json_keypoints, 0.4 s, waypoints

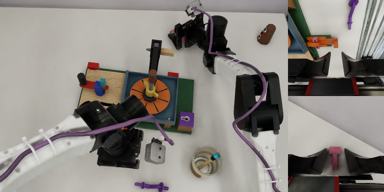R 671 -143 18, 78 57 -27, 59 -81 0, 67. L 195 64 93, -3 -25 -97, -99 13 0, 41. Camera -12 22 863, 44 -4 -90, -1 -100 4
{"right": {"points": [578.0, -210.9, 50.0, 645.6, -107.4, 17.8, 697.2, -178.0, 18.1]}, "left": {"points": [198.5, 94.4, 209.0, 165.0, 68.2, 92.8, 225.0, 60.6, 93.0]}}

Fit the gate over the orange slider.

{"right": {"points": [577.4, -210.3, 49.0, 657.4, -123.2, 17.7, 685.2, -161.3, 18.2]}, "left": {"points": [198.0, 93.8, 208.8, 164.6, 67.1, 92.7, 224.6, 60.0, 92.8]}}
